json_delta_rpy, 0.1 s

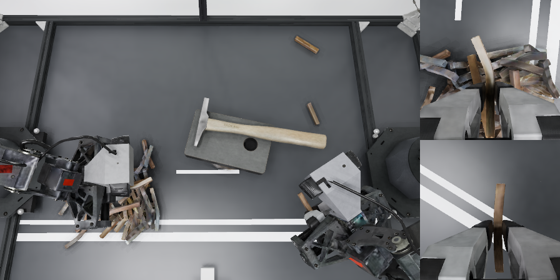R -98 -193 147, 29 18 -94, 54 -84 1, 8. L -49 154 123, 1 -39 -92, -100 -10 2, 8. Camera -131 -13 704, 29 1 -96, 0 -100 -1

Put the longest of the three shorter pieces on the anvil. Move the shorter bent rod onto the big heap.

{"right": {"grip": 0.00}, "left": {"position": {"x": -2.2, "y": 4.7, "z": -1.0}, "rotation": {"roll": 0.0, "pitch": 0.0, "yaw": 0.3}, "grip": 0.00}}
